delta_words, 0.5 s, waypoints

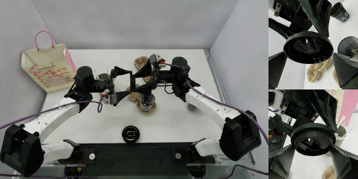R 11 570 383, -100 2 -1, -1 2 100, 74. L -20 576 384, 100 4 5, 0 81 -59, 94. Camera 854, 1 86 52, 100 -1 0

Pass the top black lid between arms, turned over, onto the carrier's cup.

R right 25 down 12 away 1 tipright 11 close 3 L left 103 up 17 near 34 ccw 18 open 1
